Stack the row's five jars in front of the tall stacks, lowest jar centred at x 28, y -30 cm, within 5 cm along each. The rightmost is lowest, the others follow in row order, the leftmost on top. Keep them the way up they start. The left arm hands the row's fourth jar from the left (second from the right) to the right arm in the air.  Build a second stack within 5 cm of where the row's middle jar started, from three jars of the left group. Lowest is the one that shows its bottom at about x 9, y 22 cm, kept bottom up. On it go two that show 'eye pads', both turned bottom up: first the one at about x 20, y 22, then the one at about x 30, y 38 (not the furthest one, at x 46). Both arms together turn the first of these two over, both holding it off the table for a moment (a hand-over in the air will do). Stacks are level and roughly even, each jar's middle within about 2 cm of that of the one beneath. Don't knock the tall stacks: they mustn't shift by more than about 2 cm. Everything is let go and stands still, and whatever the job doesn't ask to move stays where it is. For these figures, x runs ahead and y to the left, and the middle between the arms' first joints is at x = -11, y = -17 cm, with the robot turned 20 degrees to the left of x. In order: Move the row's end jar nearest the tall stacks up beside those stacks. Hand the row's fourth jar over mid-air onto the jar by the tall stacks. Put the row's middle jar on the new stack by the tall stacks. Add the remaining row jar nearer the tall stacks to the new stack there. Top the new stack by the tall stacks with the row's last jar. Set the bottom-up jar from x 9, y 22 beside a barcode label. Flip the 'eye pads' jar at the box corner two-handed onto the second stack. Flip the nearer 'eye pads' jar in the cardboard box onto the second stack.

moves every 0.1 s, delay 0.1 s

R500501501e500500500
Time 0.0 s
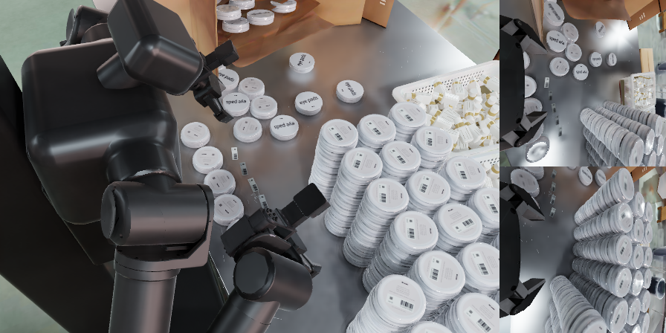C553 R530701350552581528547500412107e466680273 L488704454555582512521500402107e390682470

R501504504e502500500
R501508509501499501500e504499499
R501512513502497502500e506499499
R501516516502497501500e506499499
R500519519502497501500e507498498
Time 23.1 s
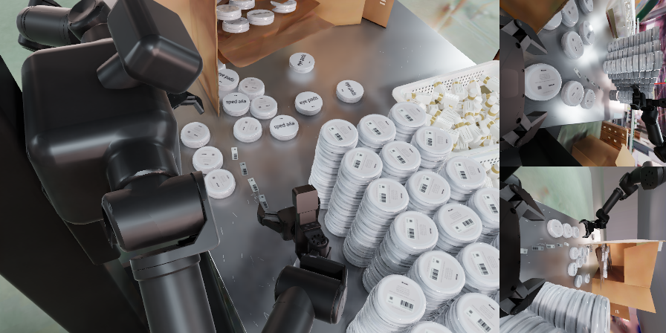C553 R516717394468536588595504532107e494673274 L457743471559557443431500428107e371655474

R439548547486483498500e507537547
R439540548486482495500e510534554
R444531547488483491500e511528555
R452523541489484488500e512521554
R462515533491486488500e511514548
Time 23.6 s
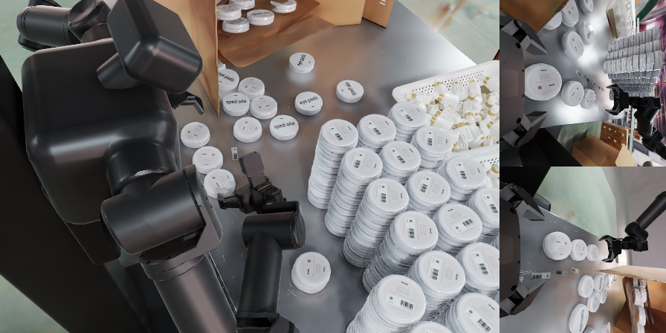C553 R487740416452560564582506557107e497689297 L457743471559557443431500428107e371655474

R474508525495490489500e509508537
R486504515497494493500e505504522
R495502506499498497500e502501509
hold
hold
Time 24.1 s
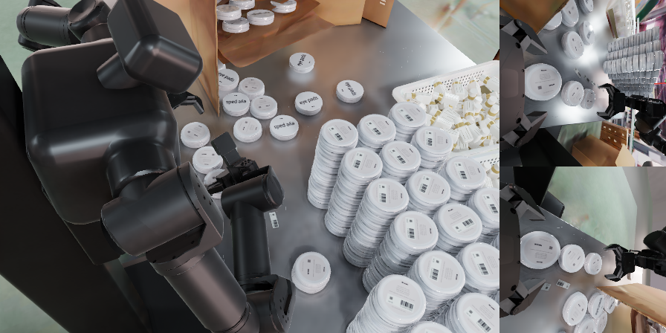C553 R477743425453570553575500566107e500693312 L457743471559557443431500428106e371655474

hold
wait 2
R500506501
R498511503
R496513504
R495514504
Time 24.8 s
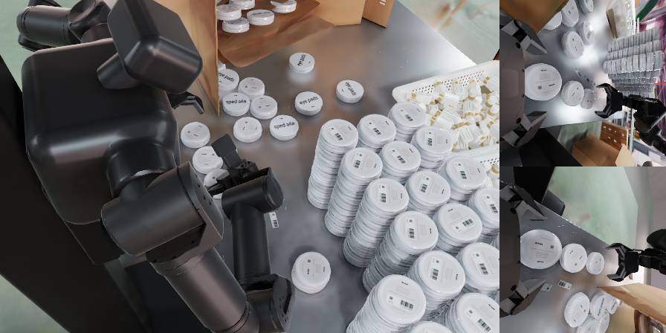C553 R477746425453571553575500566107e499693312 L457743471559557443431500428106e371655474

R495514504
R495514504
R496510503
R497505501500500500460
R498501501500500500460
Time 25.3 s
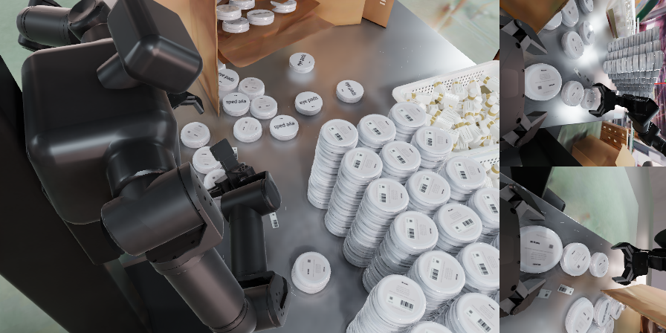C553 R476752427453571553575500566103e498695314 L457743471559557443431500428106e371655474

R498500501500500500460
R499500500500500500465
R499500500500500500464
R499500500500500500464
R499476500
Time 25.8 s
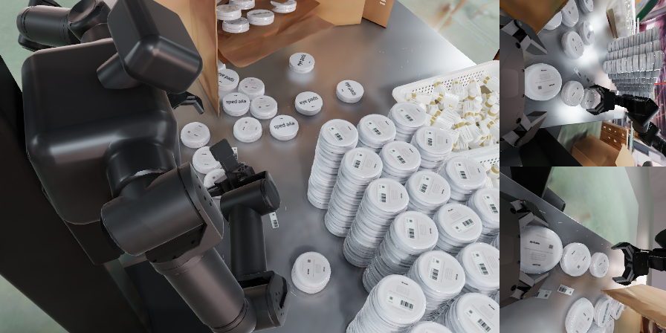C553 R476752427453571553575500566089e498694314 L457743471559557443431500428106e371655474

R499452500
R515448489502508500490
R530459474502516500490
R534467464500519500490
R532465465501519500490
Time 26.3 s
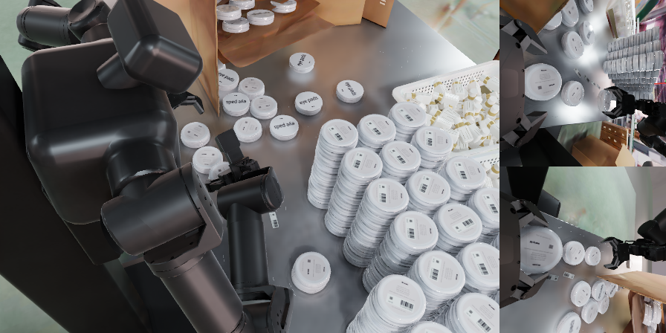C553 R481736421460571558582501557089e498693307 L457743471559557443431500428106e371655474

R532465466501519500490
R532466465501520500490
R519478480501512500490
R505493494
hold
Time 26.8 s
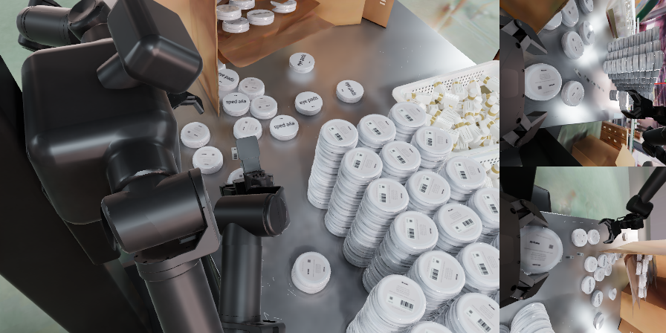C553 R496721405480571568596500528090e490688290 L457743471559557443431500428106e371655474

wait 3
R503501498e500499498
R511508491500503501490e496495490
R523519479498506502490e491491481
R535526466497509503490e487486473
R542529456498511503490e485480467
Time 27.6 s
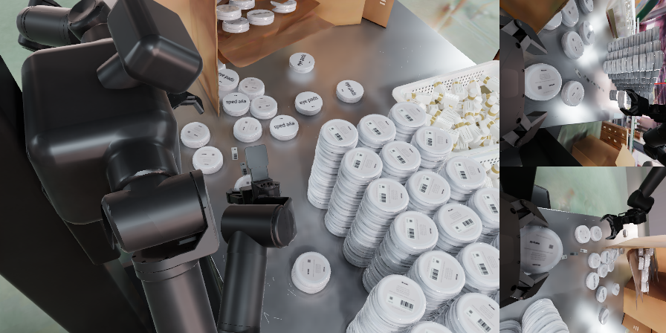C553 R502725400481570569597503523090e488686285 L457743471559557443431500428106e371655474

R548528446498513502490e485475465
R551524439497514501490e486471466
R552516437498513498490e490469469
R549508441499511497490e492469473
R542503448499509497490e496472479
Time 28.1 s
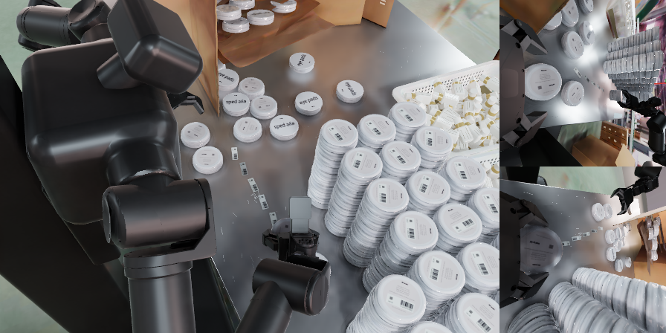C553 R527735374495571571600504502090e482673269 L457743471559557443431500428106e371655474

R533498460500507496490e498478485
R521498475500504497490e499486491
R508500489e500494497
R502500497
hold
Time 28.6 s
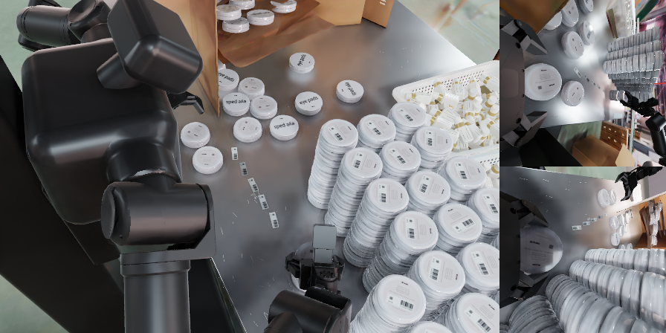C553 R539734360504570571600500494090e481665263 L457743471559557443431500428106e371655474

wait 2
R500506500
R500512500
R500510500
R500506501
R500505501
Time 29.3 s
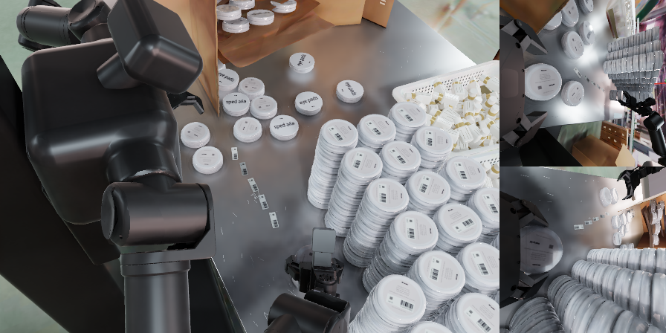C553 R539737360504570571600500494090e481666264 L457743471559557443431500428106e371655474

R500504501500500500518
R500501500500500500518
R500500500500500500516
R500500500499500500506
hold
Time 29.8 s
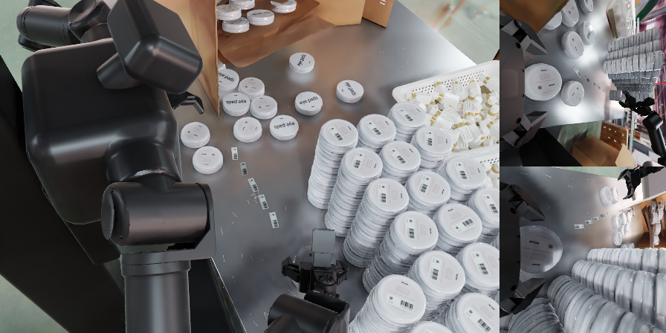C553 R539738360504570571600500494106e481667264 L457743471559557443431500428106e371655474

hold
hold
R499479489
R498458479
R495457504500491499500
R488466533499483500500
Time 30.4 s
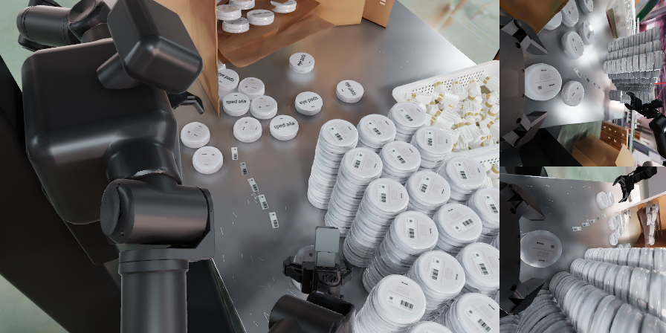C553 R538728357502571571600500496107e482660260 L457743471559557443431500428106e371655474

R489466547500481500500
R490464549501480499500
R496477530501488498500
R502490512502497498500
hold
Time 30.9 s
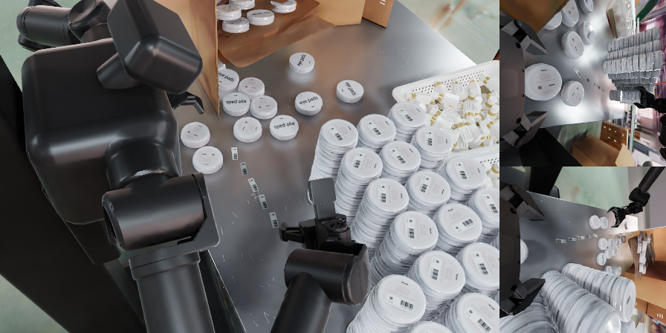C553 R533714374484571569597500523107e496662266 L457743471559557443431500428106e371655474

hold
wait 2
R498505502e499504502
R495517510501502502500e497516508
R487532524503503505500e493531518
R475545539504503507500e490544529
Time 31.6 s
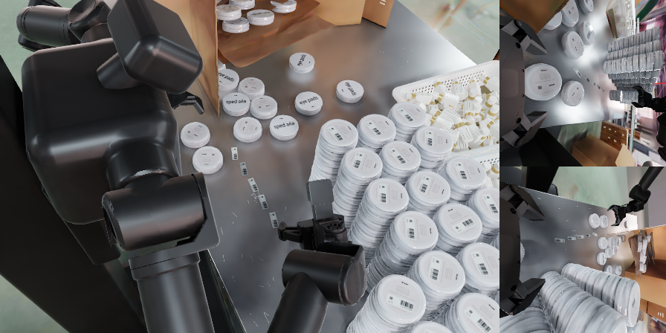C553 R533717376484570570598501521107e495664267 L457743471559557443431500428106e371655474

R461551555504501508500e488550540
R444550571504497508500e487552551
R430541583505493506500e486549560
R418529590505490503500e485542565
R413515590505488500500e486533567
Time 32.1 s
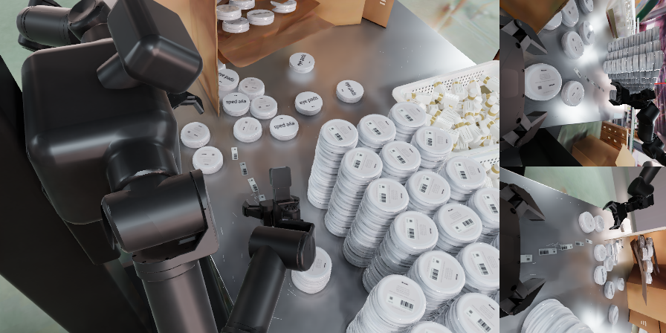C553 R507743410475562574597509524107e488690292 L457743471559557443431500428106e371655474

R414502583506486498500e488524564
R424494569506487496500e489515555
R441491550505490495500e492508542
R463492529503493497500e495504525
R486497510501497499500e499501510
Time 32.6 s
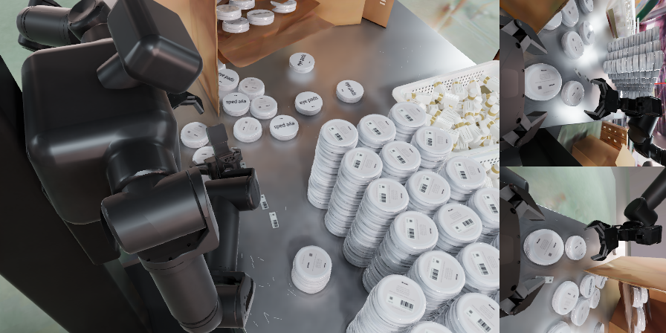C553 R470743444464557574590501543107e481700319 L457743471559557443431500428106e371655474

hold
hold
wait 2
R500506502 L502506498
R499511504 L504511497
R498512505 L507512496
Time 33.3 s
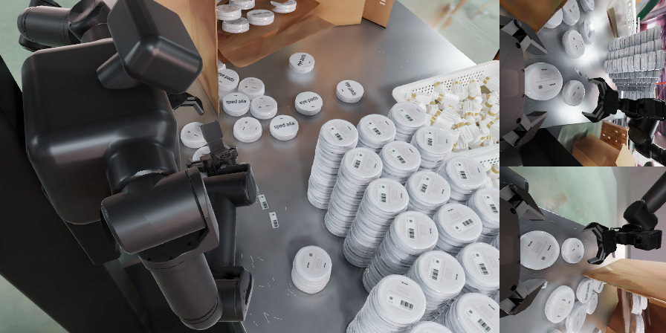C553 R468743446463557573590500545107e481701321 L457744471559558443431500428106e371656474

R497512505 L508512496
R497512505 L507513496
R498512505e508499507 L507513497
R498511505e509498507 L507511497
R500506503500499499460 L505505498500499499460
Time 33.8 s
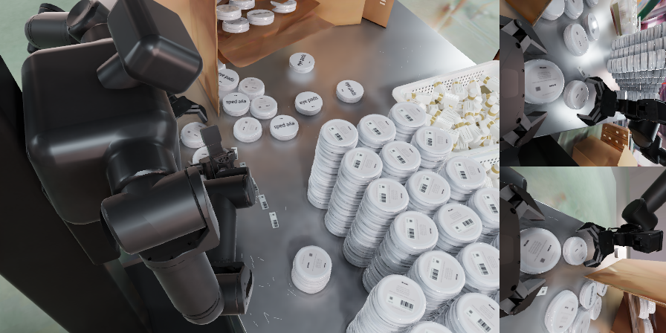C553 R466750449463557574590501544107e481701324 L459750469559558443431499428106e374661474

R499501501500500500460 L503501499500499499460
R500499501500500500460 L501500500500500500460
R500499501500500500465 L501500500500500500465
R500499501500500500465 L501500500500500500464
R500499501500500500465 L501500500500500500464
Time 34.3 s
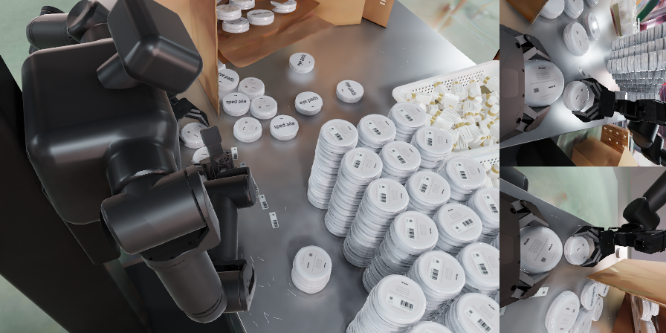C553 R467752449463557573590500544089e483700324 L460752468559557444431500427089e374662473

R505479489 L501476500
R511459477 L501452500
R517455467 L508451482
R520462460 L515463464
R521467457 L518465454
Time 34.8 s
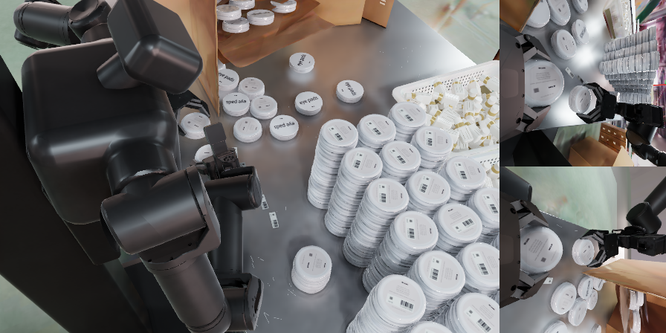C553 R471738438463558573589501545089e486698314 L463737464560558444432500427089e369652474

R521466457 L519465454
R521466457 L520465455
R522467457 L520464455
R522467457 L520464455
R522467457 L520464454
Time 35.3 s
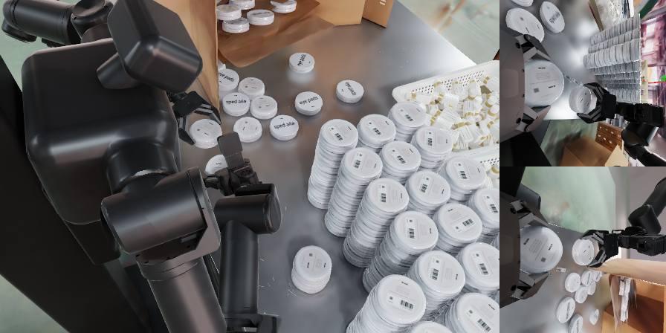C553 R481723418463557573589501545089e491691295 L472722444559558444432500427089e366646472

R514481475 L512477471
R506494493 L504490489
hold
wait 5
R503502498500501501490e498499497
R512507492500505502490e493496491
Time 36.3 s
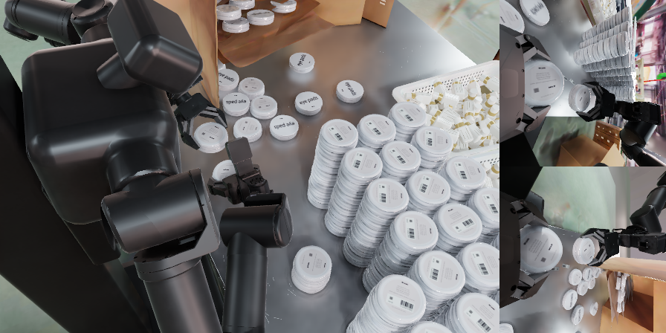C553 R487715407463557573590501544089e491684284 L477713432559557444431500427089e367646474

R526515483499510503490e488491482
R537521473499514504490e483486476
R547524463498517503490e481481472
R553526452497519503490e481476470
R557523445498520502490e482471470
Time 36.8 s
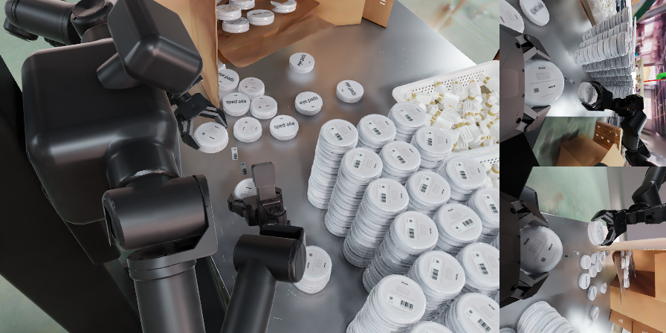C553 R503722396477555580597506524089e485677274 L477713432559557444431500427089e367646474

R558519439497520500490e485468472
R556513438497518498490e489467475
R552506443498516496490e493469479
R544501451498514496490e496473484
R533499462499510497490e498479489
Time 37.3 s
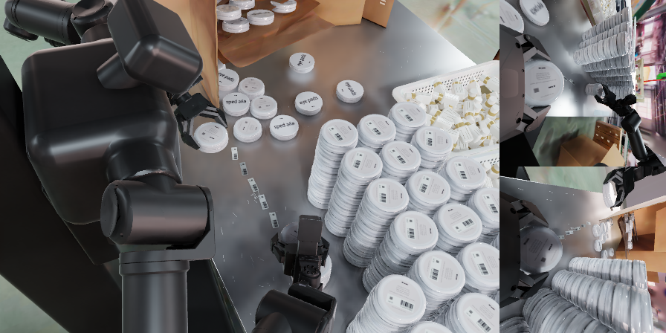C553 R532727368504557582600503492089e479663261 L477713432559557444431500427089e367646474

R520499477499505498490e500487494
R508501489e500495498
R502500497
hold
hold
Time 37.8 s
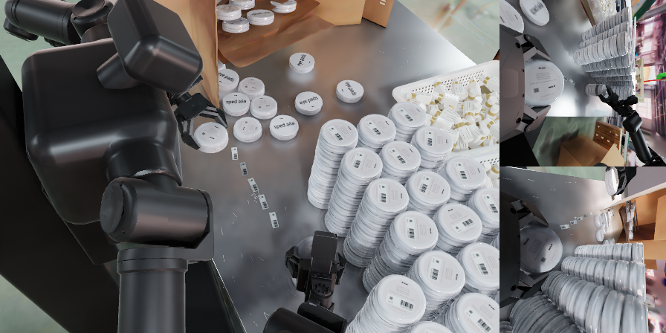C553 R539726360511557581599501486089e479658259 L477713432559557444431500427089e367646474

hold
R501507500
R501513500
R500510500
R500505500
R500504501
R500504501500500499518
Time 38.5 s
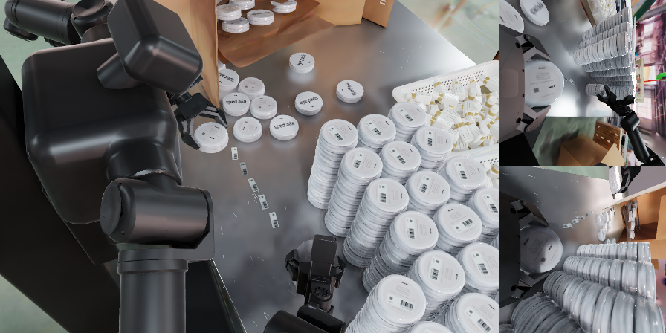C553 R539730360511557581599501485089e479660260 L478713432559557444431500427089e367646474

R500501501500500499518
R500501500500500500516
R500501500500500500506
hold
hold
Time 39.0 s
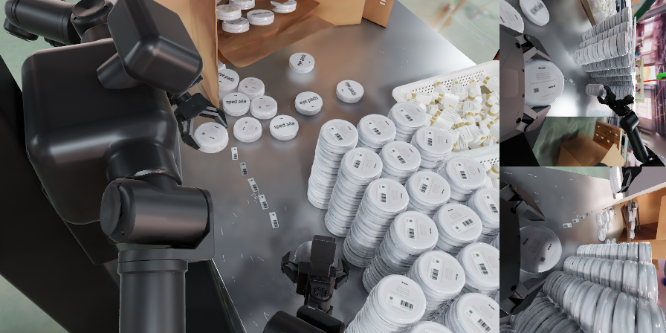C553 R539730360512557581599500485107e479660260 L478713432559557444431500427089e367646474

hold
R498479489
R497457479
R477457481
R458467487
R449470489
R451468489
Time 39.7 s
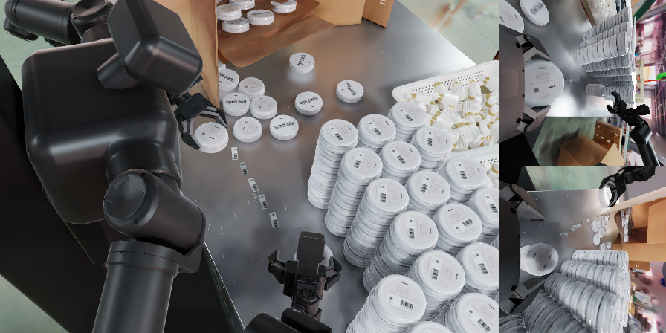C553 R529713353512557582599500486107e464647254 L478713432559557444431500427089e367646474

R452468490
R452469490
R472482494
R491495497
hold
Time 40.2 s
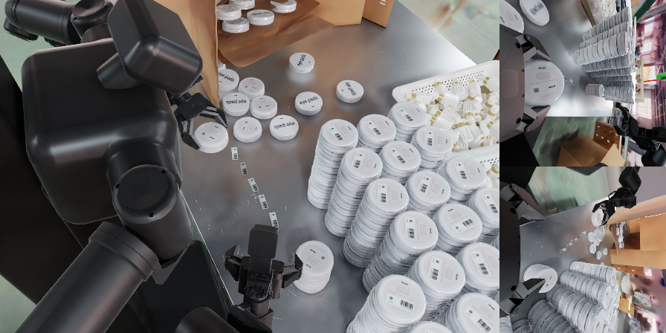C553 R509700349512557581599500485107e438636257 L478713432559557444431500427089e367646474

hold
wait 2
L501501501e501501500
L504502502499498500490e501505498
L508505504498494500490e500511496
L512509507497491500490e500516493
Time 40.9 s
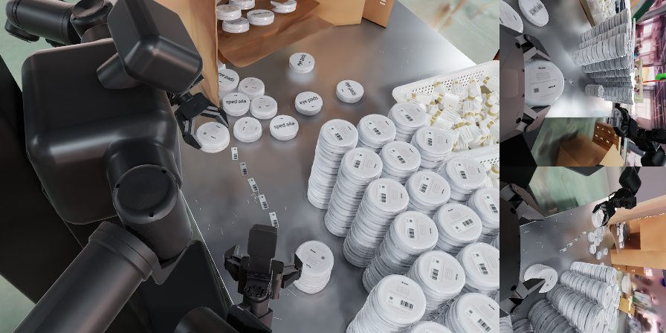C553 R509700349512557581599500485107e438635258 L479713433561556444433500426089e367647473

L516511507496490500490e502522491
L521512506494489500490e504528489
L525513503493488499490e507533488
L529514500492487499490e511536487
L533514494490488500490e516540486
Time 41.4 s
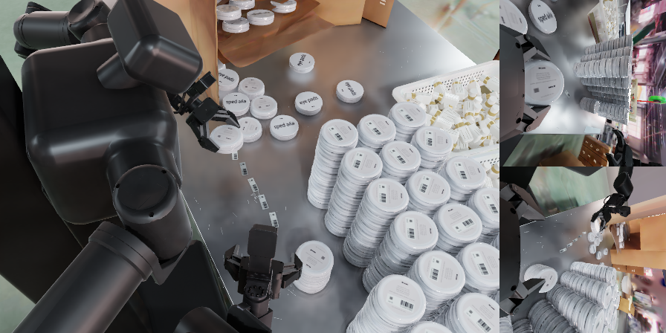C553 R509700349512557581599500485107e438635258 L488718436571552452447494416089e369658469

L537513487489489500490e522543486
L541511479489491499490e528543487
L544509469489494500490e535544487
L547506461489497500490e542543488
L549500452489500499490e549540489
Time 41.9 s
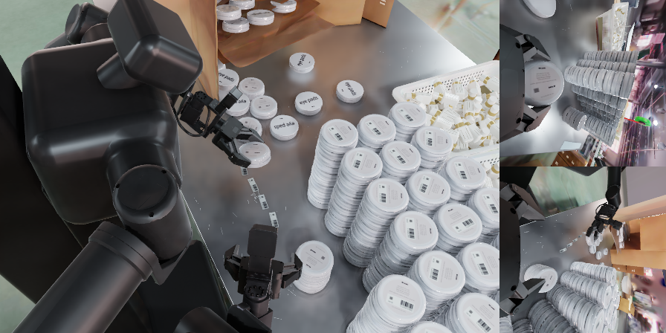C553 R509700349512557581599500485107e438635258 L509725427579543457464476410089e384681462

L547497444491503500490e554536491
L545492436493506500490e559530492
L541488431496509500490e563525493
L535485429499511499490e565518493
L529483430501512499490e565511494
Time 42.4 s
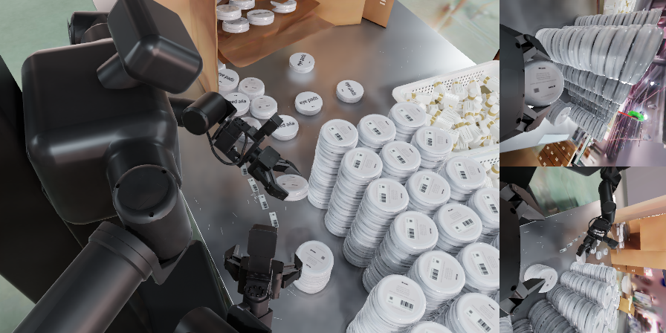C553 R509700349512557581599500485107e438635258 L532723397575538446458465416089e412696458

L521486432504514499490e565505495
L515488436508514498490e564499496
L509492443510514497490e560493496
L505495450511514497490e555489496
L502500460513512497490e550486496
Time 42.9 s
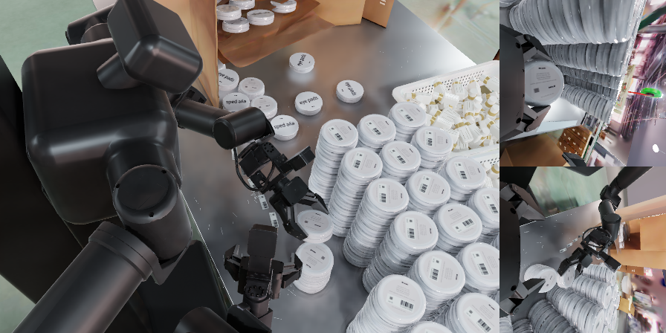C553 R509700349512557581599500485107e438635258 L541717366563544435439475425089e443697456

L501501468514510496490e545484497
L500504476513509496490e538484497
L500505483511508497490e531485497
L500506489510506497490e524487497
L500505493508504497490e518490498
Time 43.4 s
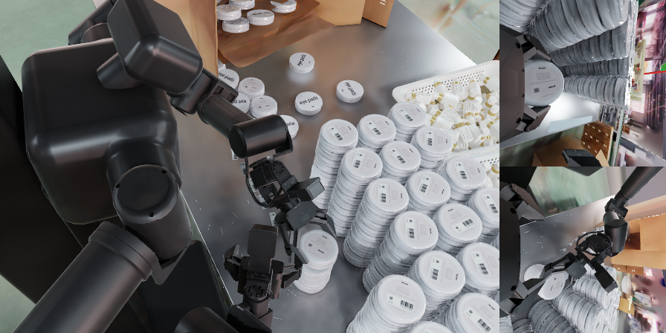C553 R509700349512557581599500485107e438635258 L542719354555555437427495432089e462690455

L499503495505503499490e510494498
L499502497e505498498
L499501498
L499501499
hold
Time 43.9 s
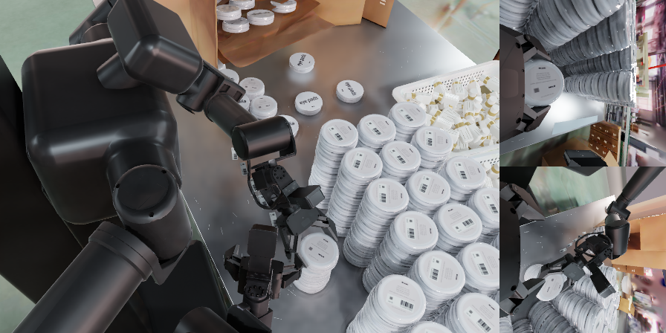C553 R509700349512557581599500485107e438635258 L542720353554557439425500434089e467688455

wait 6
L500506499
L500512500
L499510500
L498508500
L500507501
L499505501500499500518
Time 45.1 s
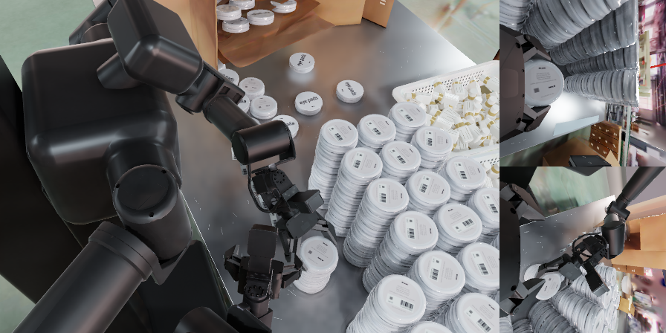C553 R509700349512557581599500485107e438635258 L542723352554557438425500434089e466688454

L499503501500499500518
L499502501500500500516
L499502501500500500506
L499502501
L500501502
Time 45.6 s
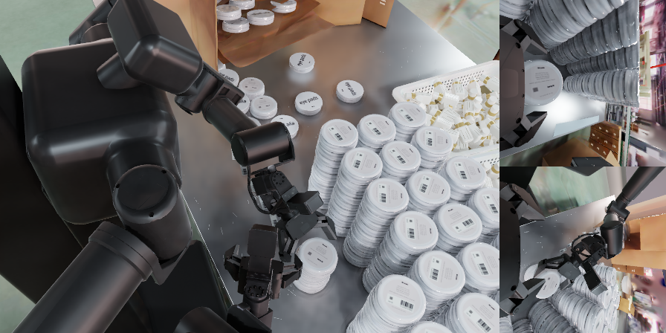C553 R509700349512557581599500485107e438635258 L542724352554557438425500434107e466688455

L500501501
L493479508
L486457516
L480452526499492499500e488500518
L475460534499483499500e474510512
L480481519499490500500
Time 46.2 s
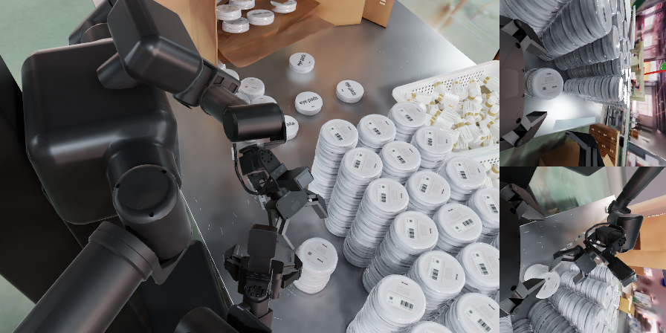C553 R509700349512557581599500485107e438635258 L535710361560558444431500427107e463688459

L493493503
hold
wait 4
L502502506499497501500e495501502
L506509523496489504500e482505507
L510521547492479508500e464508515
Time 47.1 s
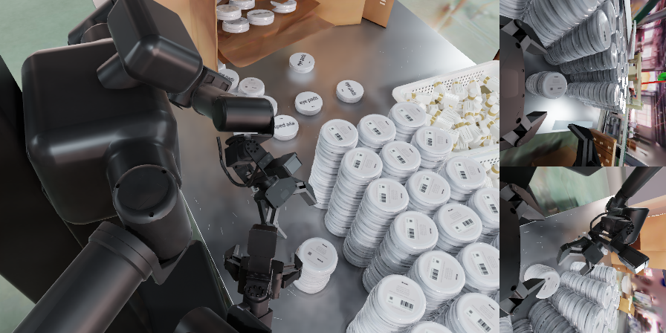C553 R509700349512557581599500485107e438635258 L532707366564557448438498421107e455690462

L509535573490470512500e447508521
L501547597492463515500e435503524
L487557618495458517500e428495527
L469560631499456518500e426484528
L452556636503456518500e430474528
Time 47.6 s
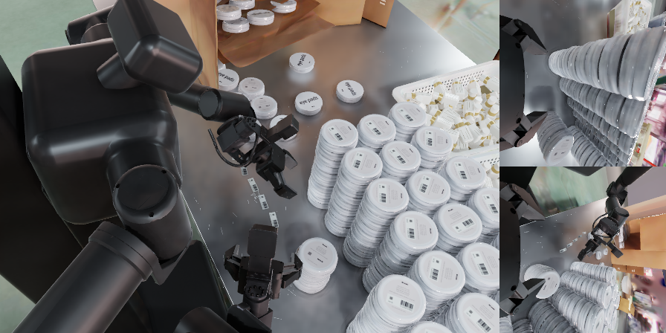C553 R509700349512557581599500485107e438635258 L531727412572568484499478403107e428690473

L440545630506460516500e439467526
L436532616509466514500e450463524
L441519595509472511500e464465520
L454509569508480508500e476471515
L471504540505489506500e487482509
